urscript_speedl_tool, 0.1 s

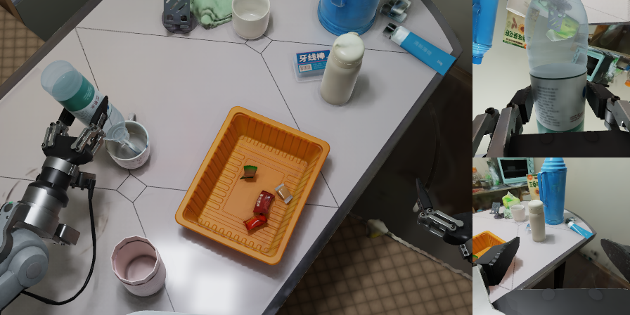R 332 905 349, -17 26 95, 98 0 18, 100. L -251 949 503, 30 1 96, -87 41 27, 57. Camera 1132, 0 92 38, 100 0 0

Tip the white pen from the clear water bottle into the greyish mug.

speedl(in_tool([0.000, 0.000, 0.000, 0.00, 0.00, 0.00]), a=5) # right
rq_move(0) # right
speedl(in_tool([-0.073, 0.064, 0.000, 0.04, 0.04, -1.13]), a=5) # left
rq_move(152) # left
